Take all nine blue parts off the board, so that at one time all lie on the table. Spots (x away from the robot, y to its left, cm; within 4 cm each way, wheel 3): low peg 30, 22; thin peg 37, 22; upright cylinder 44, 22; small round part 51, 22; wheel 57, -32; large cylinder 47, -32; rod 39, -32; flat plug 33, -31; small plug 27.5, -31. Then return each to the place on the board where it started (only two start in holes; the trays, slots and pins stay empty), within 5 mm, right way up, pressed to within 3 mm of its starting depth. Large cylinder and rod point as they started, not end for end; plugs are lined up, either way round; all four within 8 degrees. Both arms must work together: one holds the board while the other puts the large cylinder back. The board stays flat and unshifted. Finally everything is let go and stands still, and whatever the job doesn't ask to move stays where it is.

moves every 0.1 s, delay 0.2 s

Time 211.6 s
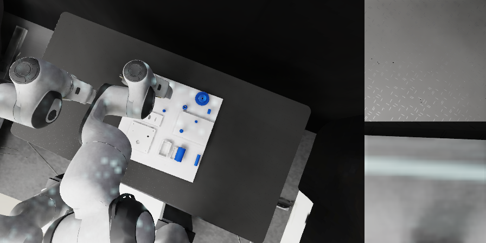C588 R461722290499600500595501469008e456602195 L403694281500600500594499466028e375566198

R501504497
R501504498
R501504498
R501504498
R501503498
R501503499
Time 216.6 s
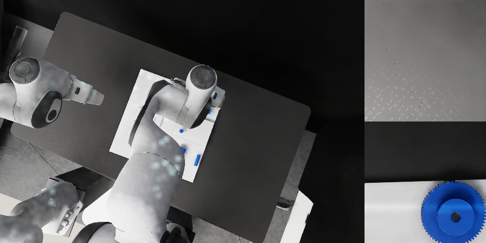C588 R509707280500600498593500462058e475589191 L403694281500600500594499466028e375566198

R506494486502496500500
R506494486502496500500
R506494486502496500500
R507494486502496500500
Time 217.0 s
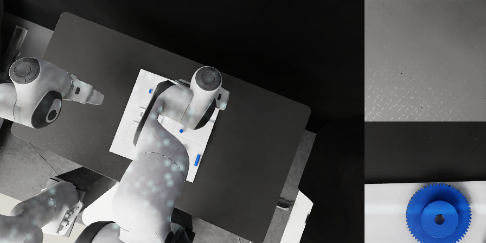C588 R513707280500600498593500462058e476589191 L403694281500600500594499466028e375566198

R505494486502496500500
R503493487502496500500
R500493487502496500500
R498493488502496500500
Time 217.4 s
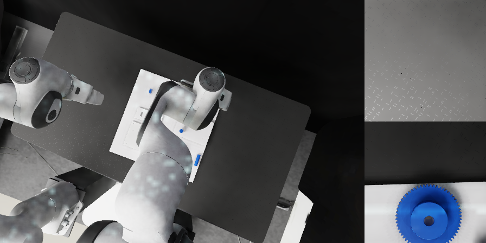C588 R515707279500600498593500462058e477589191 L403694281500600500594499466028e375566198

R498494488502495500500
R498494487502495500500
R497495487501496500500
R496498488
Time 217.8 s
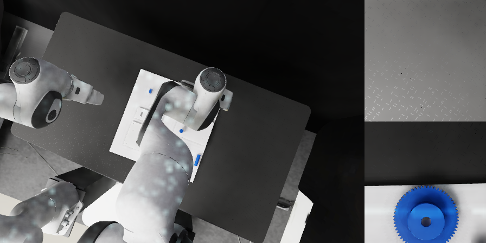C588 R515707279500600499593500463058e477588191 L403694281500600500594499466028e375566198

R496500491
R498502495
R500503499
R501503502
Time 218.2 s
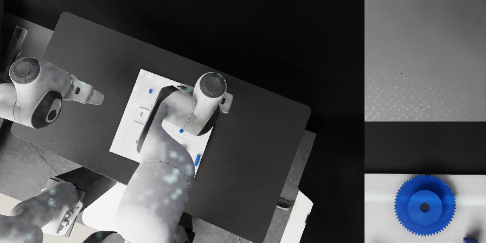C588 R515705276499600500594501466058e478585188 L403694281500600500594499466028e375566198

R501503503
R501502503
R501502503
R501502503
R501502503
R502502503
R502502503
R502502503
R502502503
R502502503
R501501503
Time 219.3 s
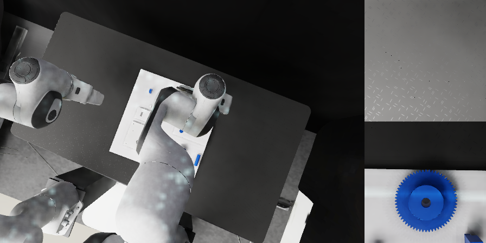C588 R514705275499600500594500466058e478585187 L403694281500600500594499466028e375566198

R501501502
hold
hold
hold
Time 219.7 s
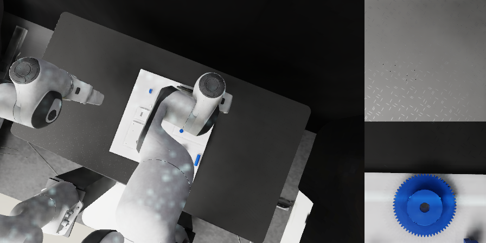C588 R515706276500600500594500467058e478586188 L403694281500600500594499466028e375566198

hold
R500504504
R502509508
R504518516
R506526522
R506534522
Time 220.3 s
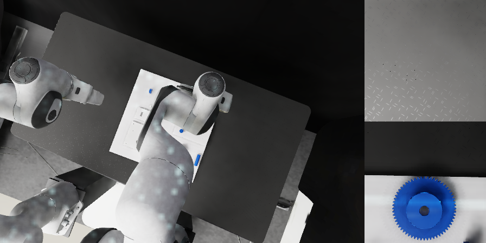C588 R515706277501600500594499467058e478586189 L403694281500600500594499466028e375566198

R506538520501502503500
R504530514501502503500
R503525510502502504500
R501519506502501504500
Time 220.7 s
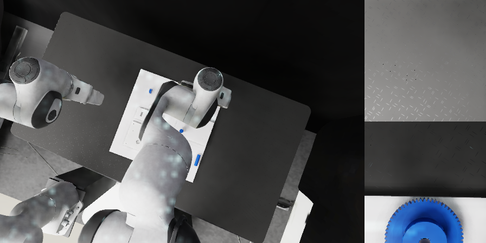C588 R516713281503600498594497467058e477593194 L403694281500600500594499466028e375566198

R499514503503501504500
R499511501503500504500
R499507501503500504500
R499504501502500504500
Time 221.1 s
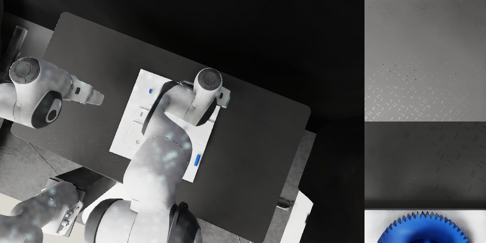C588 R517720282503600498594497466058e478598198 L403694281500600500594499466028e375566198

R499502502502500504500
R499501502502500504500
R499501502502500504500
R499501502502500504500
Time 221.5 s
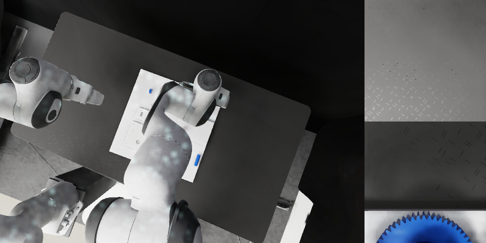C588 R517722282503600498594497466058e478599199 L403694281500600500594499466028e375566198

R500500502502500503500
hold
R500499501501500501460
R499499500501500501460
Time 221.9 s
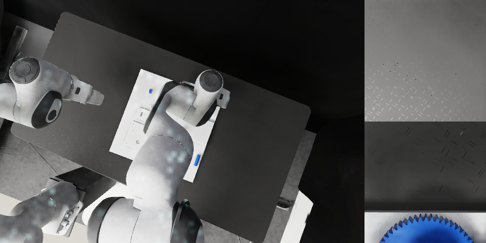C588 R517722282500600499594499465058e479599199 L403694281500600500594499466028e375566198

R498499500501500500460
R499499499500500500469
R499499499500500500469
R499499498500500500469
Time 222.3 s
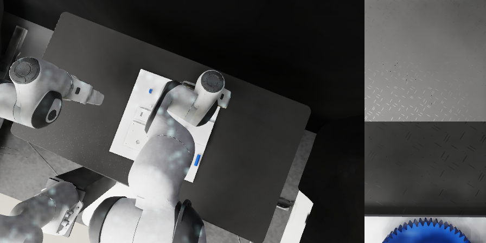C588 R517722283499600500594501465032e480599199 L403694281500600500594499466028e375566198

R499496498
R499494498
R498492499
R496490500
R495491500
R494493500
R494495499
R495496498
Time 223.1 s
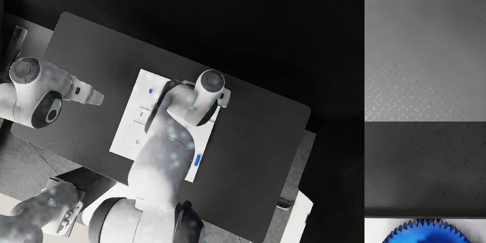C588 R517721284499600501594501466032e480598199 L403694281500600500594499466028e375566198

R496496498
R497496498
R498496498
R499496497
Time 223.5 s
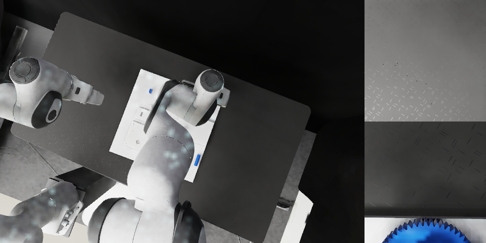C588 R516721284499600501594501466032e479598199 L403694281500600500594499466028e375566198

R500497497
R501498496
R500502496
R500504496
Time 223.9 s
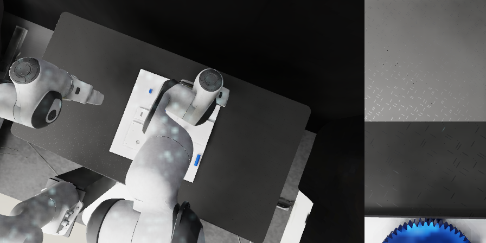C588 R515720284499600501594501466032e479598198 L403694281500600500594499466028e375566198

R500506497
R500507498
R500507499
R500506500
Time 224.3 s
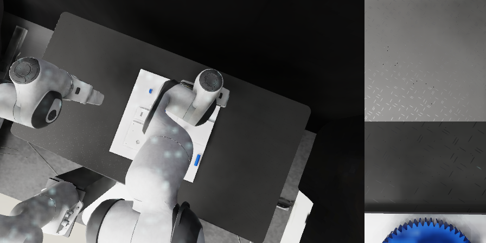C588 R516721283499600500594501466032e479598198 L403694281500600500594499466028e375566198

R500506501
R500506501
R500506501
R500505501
R500505501
R500505502
R501504502
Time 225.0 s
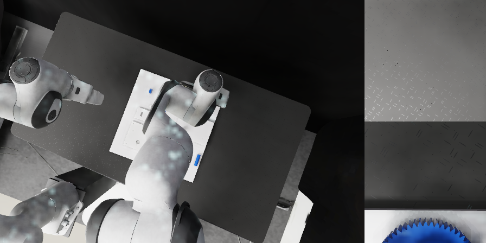C588 R515721283499600500594501466032e479598198 L403694281500600500594499466028e375566198

R502503503
R502501503
R502500503
R501500503
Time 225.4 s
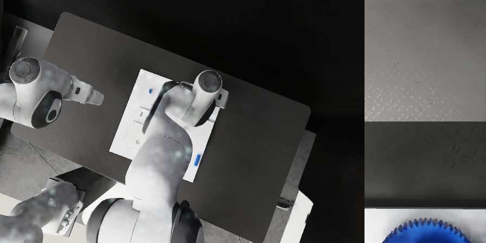C588 R515722282499600499594501465032e479598199 L403694281500600500594499466028e375566198

R501499503
R501500502
R501500502
hold
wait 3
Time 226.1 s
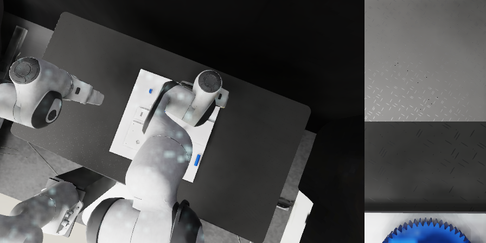C588 R515722283500600500594500466032e479599199 L403694281500600500594499466028e375566198

hold
R499500500499500500525
R499500500499500500525
R499499500499500500525
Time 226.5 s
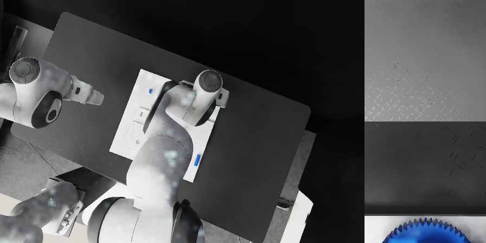C588 R516722283500600500594501465032e479599199 L403694281500600500594499466028e375566198

R499500499499500500506
hold
hold
hold
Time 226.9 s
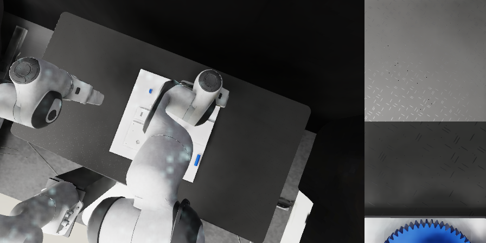C588 R516722284500600500594501465055e479599199 L403694281500600500594499466028e375566198

hold
hold
R500491498
R500483496
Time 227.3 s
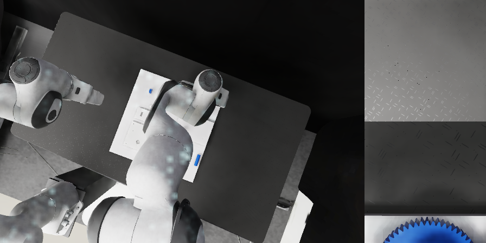C588 R515723283499600500594501465055e479599199 L403694281500600500594499466028e375566198

R501470493
R501457490500499500500
R502453479501498501500
R504454468501497501500
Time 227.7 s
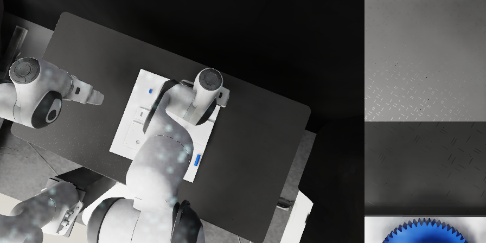C588 R516721284500600499594500465055e479599199 L403694281500600500594499466028e375566198

R505465455500497501500
R505475449500496501500
R503483453500496502500
R502488459501495502483
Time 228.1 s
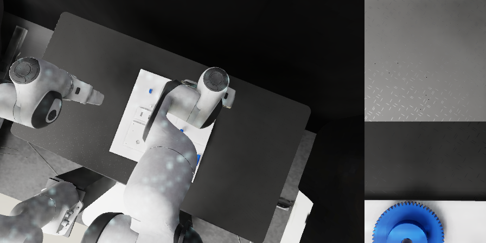C588 R519710281501600500594499466055e479591193 L403694281500600500594499466028e375566198

R501490465502495501483
R501491470502495500494
R501491473502495500510
R500491476502496500500
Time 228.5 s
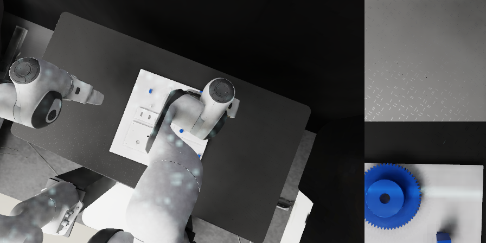C588 R521707271499600498594500467033e481585188 L403694281500600500594499466028e375566198

R499492479503496500500
R499492480503496500500
R498492480503495500500
R499492479503495500500
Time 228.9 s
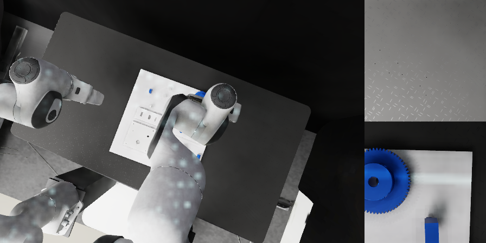C588 R522707267500600498594499467036e481583186 L403694281500600500594499466028e375566198

R498492481502496500500
R498492483502496501500
R497493486502496501500
R496493487503496501500
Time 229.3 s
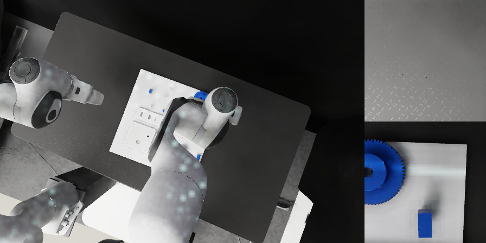C588 R523706265500600498595499468036e482582185 L403694281500600500594499466028e375566198

R496494488503496500500
R496494488503496500500
R496495488502497501500
R496496490
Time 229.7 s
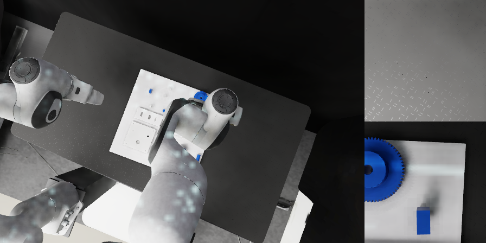C588 R523706264500600499595499470036e482581183 L403694281500600500594499466028e375566198

R498498493
R500500498
R501502501
R501503502
